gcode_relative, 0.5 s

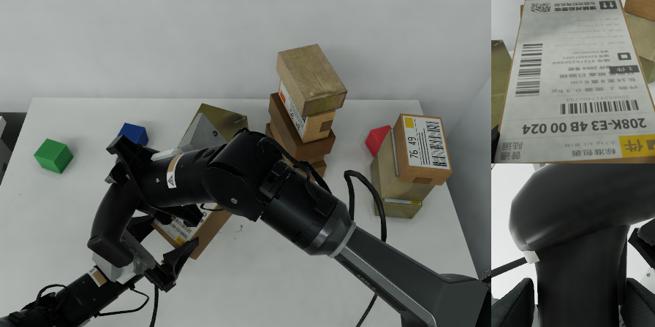R 250 129 311, 29 68 -68, -33 -59 -73, 53. L 257 86 162, 69 -71 -16, -69 -70 15, 74. Camera -19 -9 779, 55 -3 -83, -1 -100 3

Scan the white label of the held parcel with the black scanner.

T1 G91 G1 X0.9 Y1.7 Z-2.1 A-0.6 B0.2 C-0.5 S12.1
T2 G91 G1 X0.0 Y0.0 Z0.0 A0.0 B0.0 C0.0 S33.0
